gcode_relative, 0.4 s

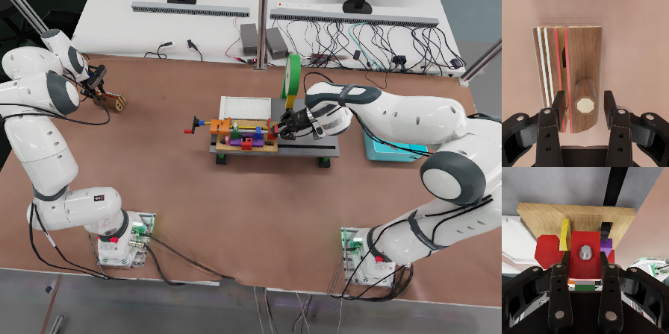R 415 -95 205, 0 72 -69, -100 -5 -5, 37. L 635 790 97, -1 1 -100, -98 22 1, 42. Camera -163 -22 1113, 41 2 -91, 7 -100 1

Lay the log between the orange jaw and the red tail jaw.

T1 G91 G1 X0.0 Y0.0 Z0.0 A0.0 B0.0 C0.0 S0.0
T2 G91 G1 X0.0 Y0.0 Z0.0 A0.0 B0.0 C0.0 S42.0
